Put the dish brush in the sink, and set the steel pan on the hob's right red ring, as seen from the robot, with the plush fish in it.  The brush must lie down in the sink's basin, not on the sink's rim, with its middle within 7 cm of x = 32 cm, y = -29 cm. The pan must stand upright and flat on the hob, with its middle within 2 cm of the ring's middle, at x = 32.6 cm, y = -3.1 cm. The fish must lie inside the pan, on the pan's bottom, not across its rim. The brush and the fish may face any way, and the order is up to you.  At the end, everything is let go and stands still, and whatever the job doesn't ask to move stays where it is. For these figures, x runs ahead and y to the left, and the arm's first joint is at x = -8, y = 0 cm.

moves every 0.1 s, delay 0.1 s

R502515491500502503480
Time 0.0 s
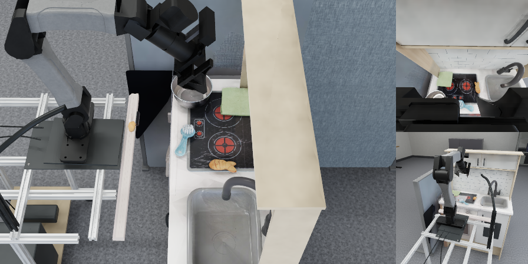C554 R506744466574567499500499400074

R504530482500503506480
R505551473501505511492
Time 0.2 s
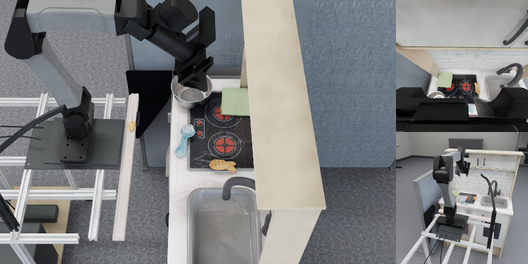C554 R507744464575566498499499400054

R502573469502505518509
R500583469503504521500
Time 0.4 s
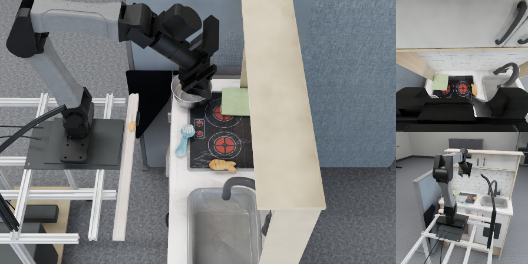C554 R509749459574567495494499400055

R499580470503504520500
R499574472503503518500
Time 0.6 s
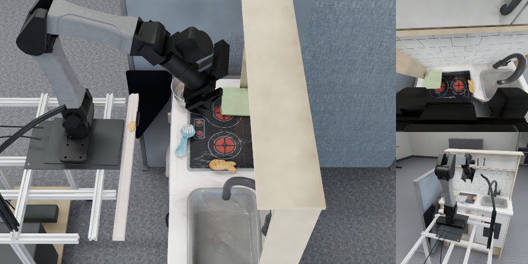C554 R511760453567574492490499400054

R498570474504503517500
R496563478504503515500
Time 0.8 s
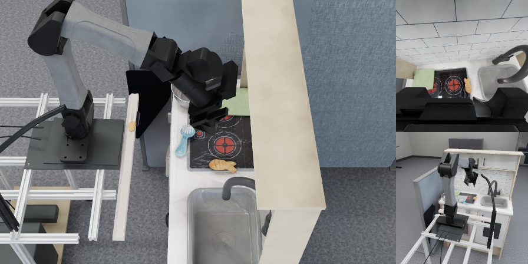C554 R512770447561579491487498401054

R494556483504502513500
R492542490504501510500
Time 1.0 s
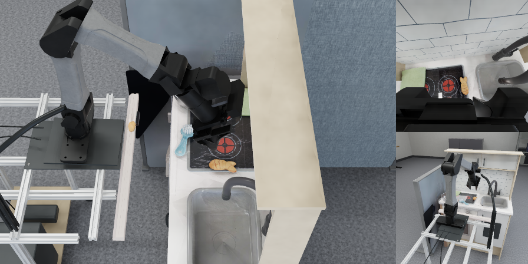C554 R513778442556582490485498401054

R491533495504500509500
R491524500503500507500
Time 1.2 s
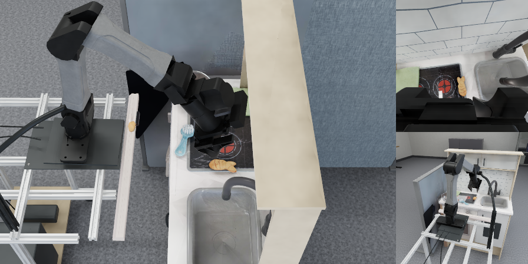C554 R513783440553584490484499401054

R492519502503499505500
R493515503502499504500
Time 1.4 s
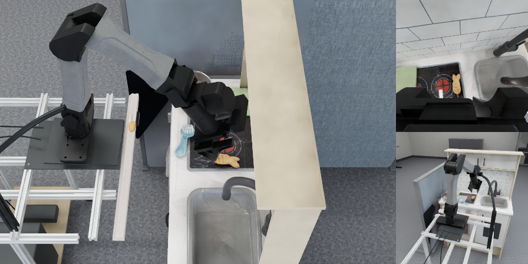C554 R513784440552585490483499401054

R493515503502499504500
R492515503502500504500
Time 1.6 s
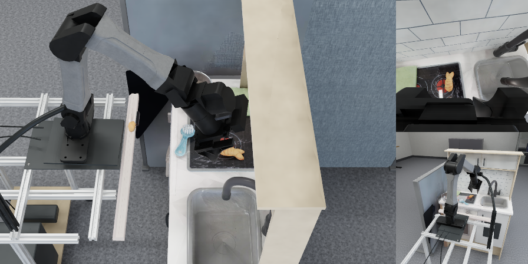C554 R513784440552585490484499401054

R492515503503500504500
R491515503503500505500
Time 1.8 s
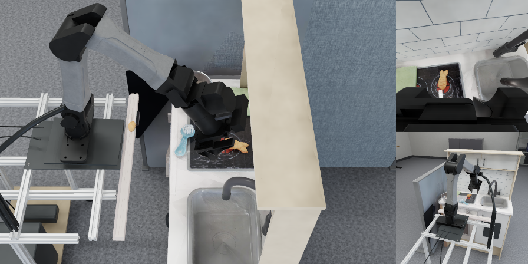C554 R513784440552585490484499401054

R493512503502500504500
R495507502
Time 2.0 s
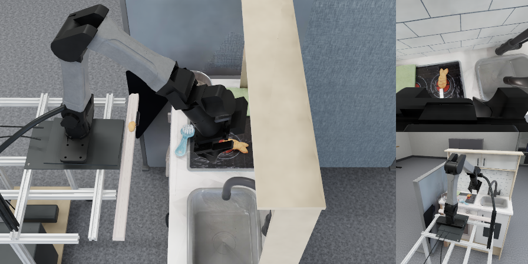C554 R512787440550586492484500401054

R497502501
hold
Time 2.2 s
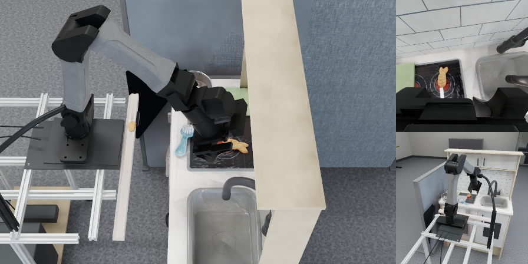C554 R512788440549587492484500401054

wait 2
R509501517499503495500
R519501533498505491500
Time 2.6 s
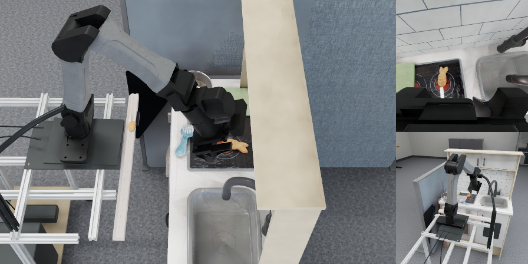C554 R512788441550586492484500401054

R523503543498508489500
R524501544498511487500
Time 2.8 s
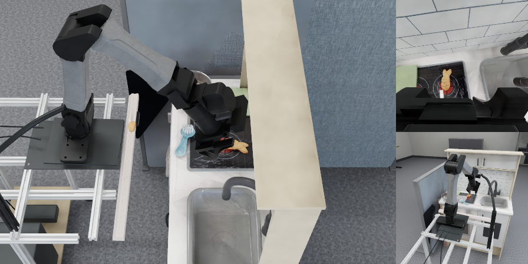C554 R515790447554584491484500401054

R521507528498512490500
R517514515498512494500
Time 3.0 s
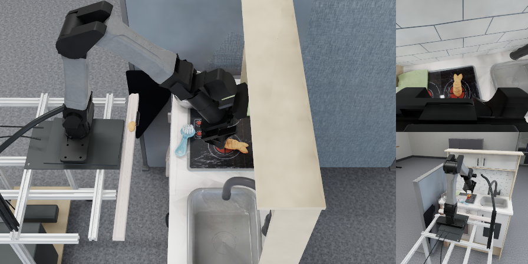C554 R520790455560579490483501401054

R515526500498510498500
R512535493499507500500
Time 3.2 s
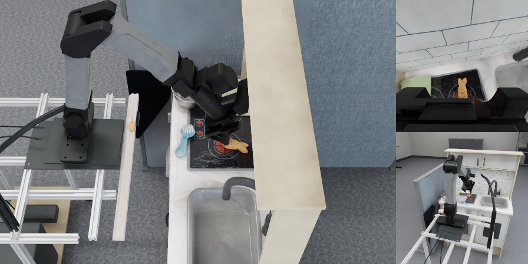C554 R523792457563577487479501402054

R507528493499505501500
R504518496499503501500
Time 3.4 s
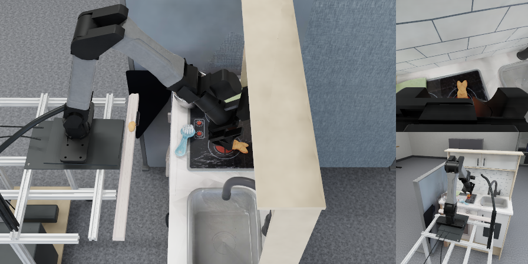C554 R525798457562577486477501403054

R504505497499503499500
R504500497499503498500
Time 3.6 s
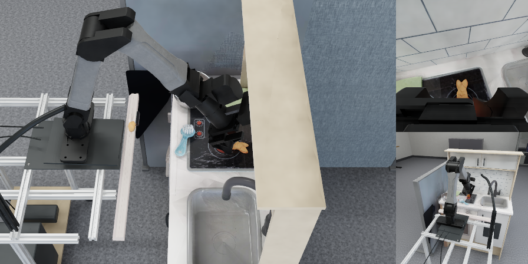C554 R525801457561578486477500403054

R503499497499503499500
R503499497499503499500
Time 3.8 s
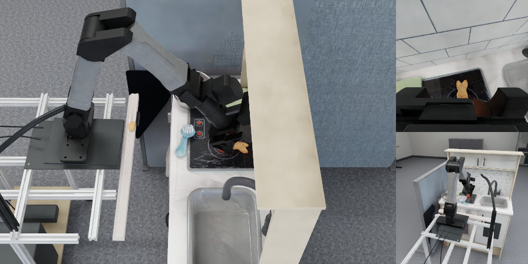C554 R525802457561578486477500403054

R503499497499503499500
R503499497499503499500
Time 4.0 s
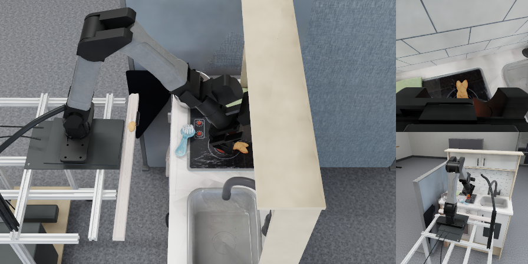C554 R525802457561578486477500403054

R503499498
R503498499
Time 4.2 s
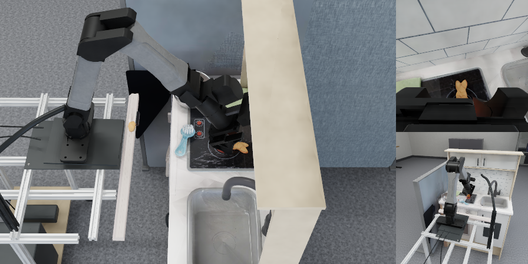C554 R525802456561578485476500403054

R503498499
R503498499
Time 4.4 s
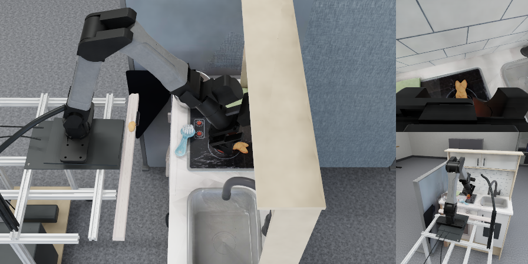C554 R525802456561578484475500403054

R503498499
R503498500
